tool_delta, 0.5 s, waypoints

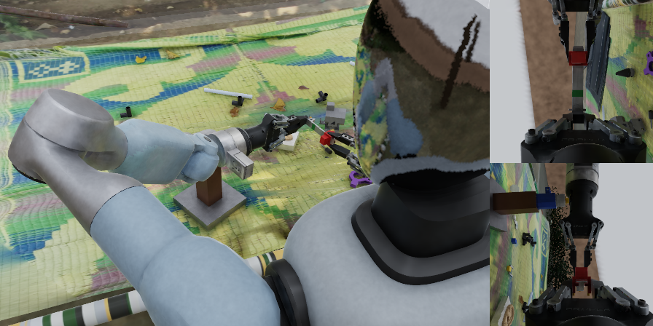R 194 655 825, -79 -5 61, 7 -100 2, 26. L 135 650 891, 81 10 58, -10 99 -2, 16. Camera 883, 0 66 75, 100 0 0

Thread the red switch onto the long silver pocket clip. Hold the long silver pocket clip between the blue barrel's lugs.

R497500514500501500474 L499501500500500499484
